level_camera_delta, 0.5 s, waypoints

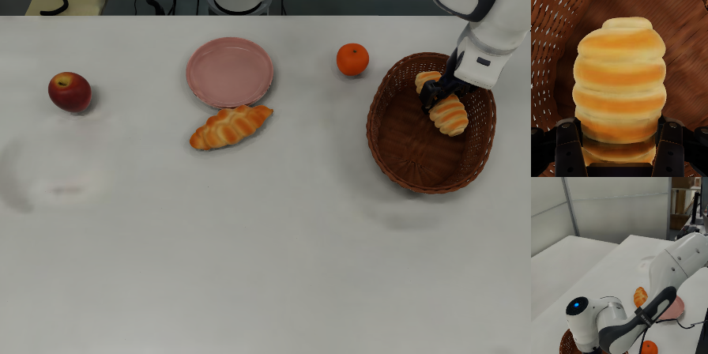R 387 701 495, -2 100 1, -94 -1 -34, 57. Camera 751, 2 91 42, 100 -3 0

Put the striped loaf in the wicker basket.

R507526495499501498459
